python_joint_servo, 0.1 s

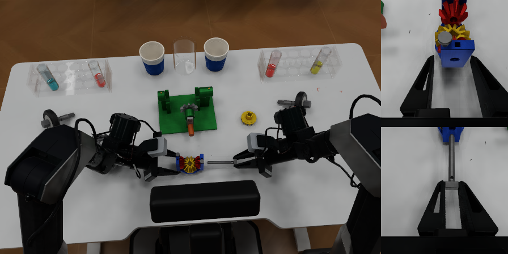R joints 16 110 -39 -10 51 -58, 270 -123 43, 4 83 -56, 100 -5 0, 16. L joints -27 121 -45 -23 -52 49, 280 47 27, -4 -86 -51, -100 5 0, 42. Camera -31 16 819, 47 -2 -88, -7 -100 -1
right.servo_j([0.283, 1.919, -0.679, -0.175, 0.885, -1.019])
right.gripper.move(0.016)
left.servo_j([-0.468, 2.113, -0.785, -0.409, -0.907, 0.848])
left.gripper.move(0.042)

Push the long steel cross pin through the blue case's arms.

right.gripper.move(0.000)
left.gripper.move(0.036)
